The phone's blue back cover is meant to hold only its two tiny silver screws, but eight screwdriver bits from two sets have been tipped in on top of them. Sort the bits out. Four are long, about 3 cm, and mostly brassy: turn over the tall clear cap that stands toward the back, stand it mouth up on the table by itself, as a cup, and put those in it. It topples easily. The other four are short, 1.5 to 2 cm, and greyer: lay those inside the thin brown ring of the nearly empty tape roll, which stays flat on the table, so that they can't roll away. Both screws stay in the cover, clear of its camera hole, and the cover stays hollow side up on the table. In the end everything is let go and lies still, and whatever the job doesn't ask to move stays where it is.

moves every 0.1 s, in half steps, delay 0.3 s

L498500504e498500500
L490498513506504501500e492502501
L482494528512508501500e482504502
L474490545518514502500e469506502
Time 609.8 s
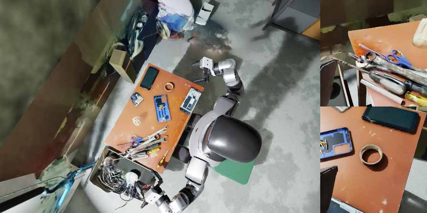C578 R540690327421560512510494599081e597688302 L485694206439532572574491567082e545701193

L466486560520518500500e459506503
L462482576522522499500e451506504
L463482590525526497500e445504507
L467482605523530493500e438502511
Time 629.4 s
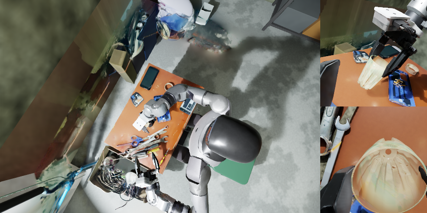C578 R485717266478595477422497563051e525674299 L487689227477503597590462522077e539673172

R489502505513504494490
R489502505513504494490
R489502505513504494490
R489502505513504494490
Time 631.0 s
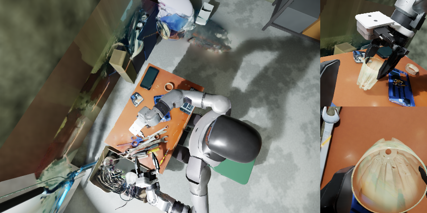C578 R483719266486599493423494563051e520668291 L487689227477503597590462522077e539673172

hold
R500510500
R500520500504500499490
R502524502
R501522504
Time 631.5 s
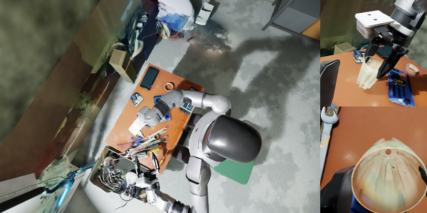C578 R483720266486599493423494564051e520669290 L487689227477503597590462522077e539673172

R501518506
R502514502
R502512502
R504512502
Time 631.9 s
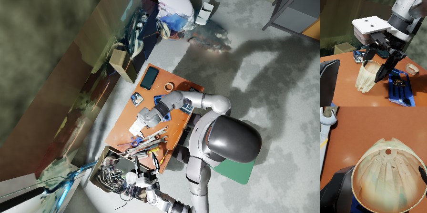C578 R483722266487599494423494564051e520670290 L487689227477503597590462522077e539673172

R502510502
R504508500
R504506500500498500514
R504506500500498500508
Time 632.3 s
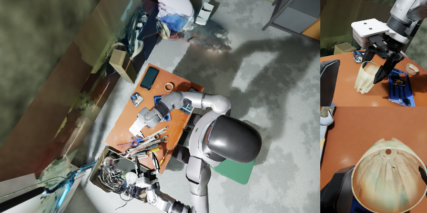C578 R483723266487599494423494564051e521670290 L487689227477503597590462522077e539673172

R504504500500500498514
R502502500500500498508
R502490502500500498505
R502476500
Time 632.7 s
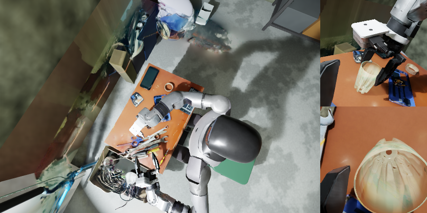C578 R483723266486599493423494563063e521670290 L487689227477503597590462522077e539673172

R504468500
R506476499
R506476501
R504472500
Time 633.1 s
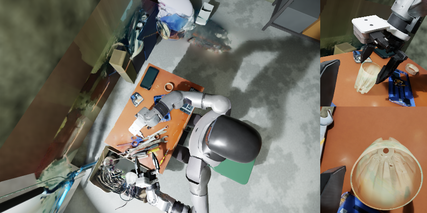C578 R482719267486599494423493564068e520668290 L487689227477503597590462522077e539673172

R504468500
R506470501500500498460
R506470501500500498460
R506476501500500498460e497470506
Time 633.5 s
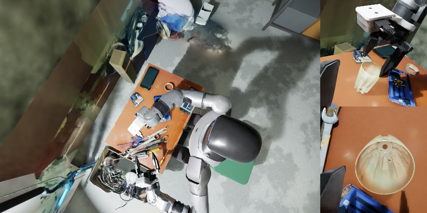C578 R482715266486599494423493563068e519665291 L487689227477503597590462522077e539673172

R504488500500500498477e498478504
R506500501499502496490
R504504500
hold
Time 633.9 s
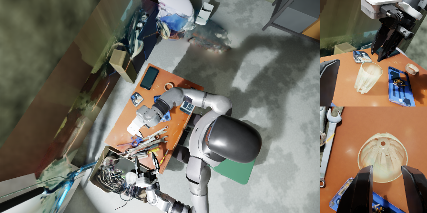C578 R483710266486599494423493563014e519661291 L487689227477503597590462522077e539673172

hold
hold
hold
hold
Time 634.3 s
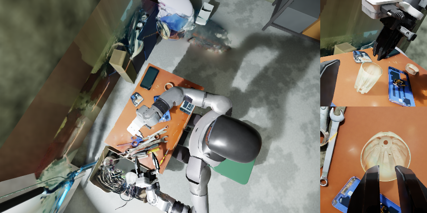C578 R483710266487599494423494563012e519660291 L487689227477503597590462522077e539673172

hold
R501502504e501500504
R501504512504498502500e503500510
R504510521506496503500e506500519
R509516529506494503500e509498527
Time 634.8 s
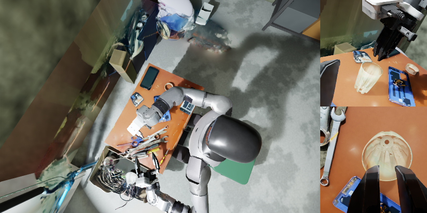C578 R483710266487599494423494564012e519660292 L487689227477503597590462522077e539673172

R514520536506494501500e512498536
R521526539506492501500e515498540
R529530542508492499500e519498543
R541534543506494497500e522496547
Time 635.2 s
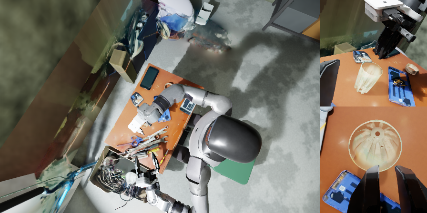C578 R484712273485599498423490563012e520660296 L487689227477503597590462522077e539673172

R549536544505496495500e526496548
R560538540503498492500e530496548
R566538538501502492500e533494546
R573536533499506490500e535494543
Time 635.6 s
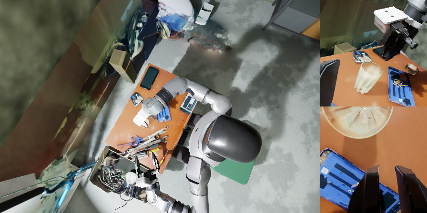C578 R489717283485599504422486561012e524659304 L487689227477503597590462522077e539673172

R575534525497510488500e534496538
R576530519496510485500e532496532
R570522517497512488500e531496528
R561518513497512490500e527496523
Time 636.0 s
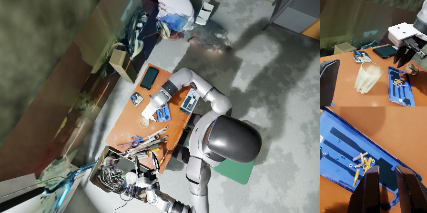C578 R501723291490599507424488564012e530657312 L487689227477503597590462522077e539673172

R552514506497510490500e522498517
R532510502497508494500e513500510
R518506498497504496500e507502505
R509504495
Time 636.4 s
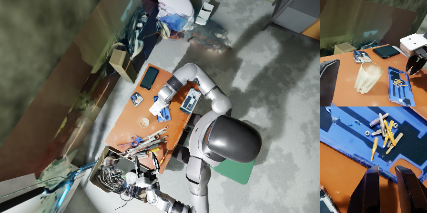C578 R512726295497600507428493569012e535656317 L487689227477503597590462522077e539673172

R505502495
R502502496
R502502496
R502502496
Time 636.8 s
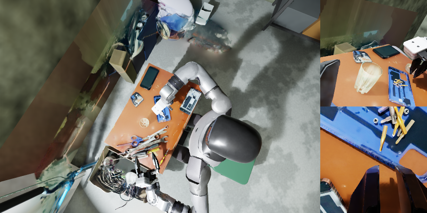C578 R513727295498600507429494570012e536656317 L487689227477503597590462522077e539673172

hold
hold
hold
hold
R496506498
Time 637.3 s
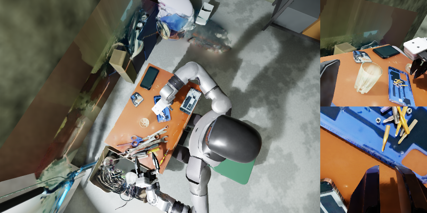C578 R514727294499600506429495570012e536657317 L487689227477503597590462522077e539673172

R496512498
R494514497
R492514501
R494514501
R496514501
R498512502
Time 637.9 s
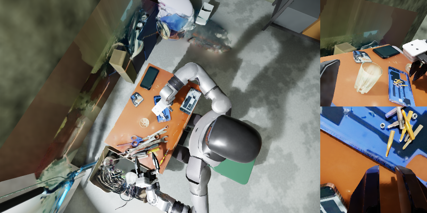C578 R513729293499600504429496570012e536658317 L487689227477503597590462522077e539673172

R498510502
R498510504
R498510502
R498510502
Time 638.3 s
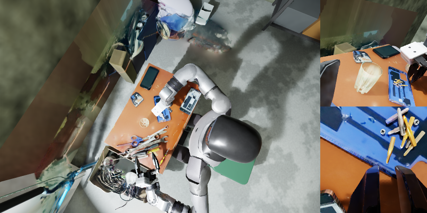C578 R513731293499600504429496570012e535659316 L487689227477503597590462522077e539673172

R498510502
R498512504
R498512504
R498512504
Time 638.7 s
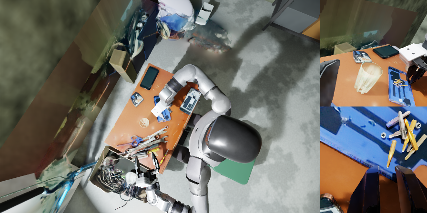C578 R513732292499600504429496570012e535660316 L487689227477503597590462522077e539673172

R498510502
R498510502
R500510502
R500508504
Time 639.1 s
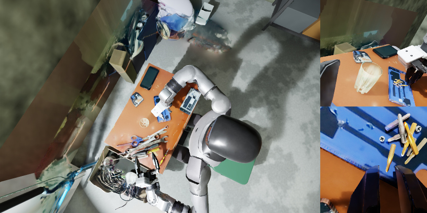C578 R512734292499600505429496570012e534661316 L487689227477503597590462522077e539673172

R500504504
R500502504
R500502502
R500502504
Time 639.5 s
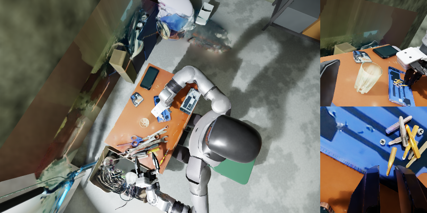C578 R512734292499600505429496570012e534662316 L487689227477503597590462522077e539673172

R500502504
hold
hold
hold
hold
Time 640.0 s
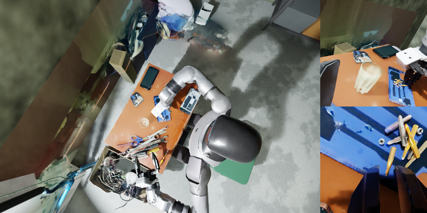C578 R512735293499600505429495570012e534662315 L487689227477503597590462522077e539673172

R498502500
R498504500
R498508500
R500510500
R502512500
R502510500
R502506500
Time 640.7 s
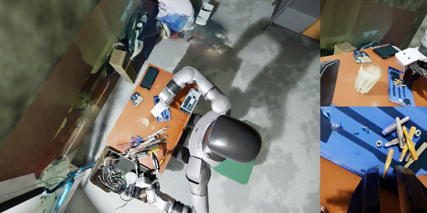C578 R512736293499600506429495570012e534662315 L487689227477503597590462522077e539673172

hold
R500502500500500500488
R500502500500500500488
hold
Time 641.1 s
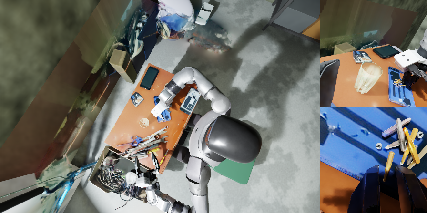C578 R512737293498600506429495570008e534663315 L487689227477503597590462522077e539673172

hold
R502496498
R502488498
R502478498
R500466498
R498462498
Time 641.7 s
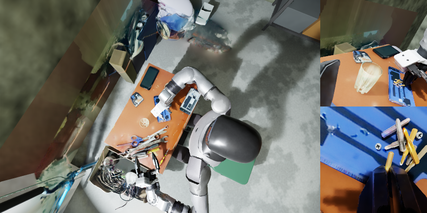C578 R512736293498600506429495570003e534662315 L487689227477503597590462522077e539673172

R500460496
R500462496
R500460496
R500462498
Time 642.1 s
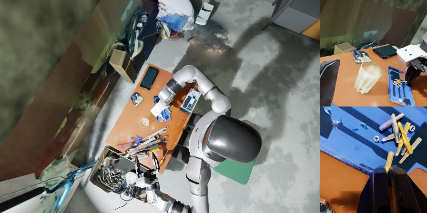C578 R512731293498600506429495570003e534660316 L487689227477503597590462522077e539673172

R500472498
R500484496
R500492496
R498492498
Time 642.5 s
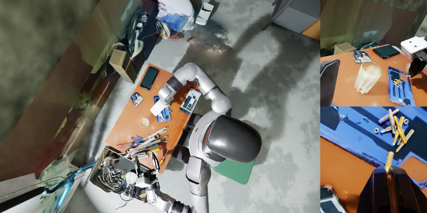C578 R512726294498600506429494570003e534657316 L487689227477503597590462522077e539673172

R498492498
R498494498
R498496498
hold
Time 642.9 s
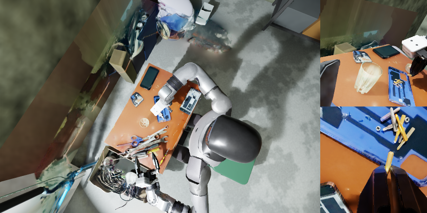C578 R512725293499600506429495570003e535656316 L487689227477503597590462522077e539673172

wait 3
R498498500e500500500
R490498497498498502498e495498495
R477496491498496502498e489498491
R463494487498494504498e480498483
R454494482498492504498e475498477
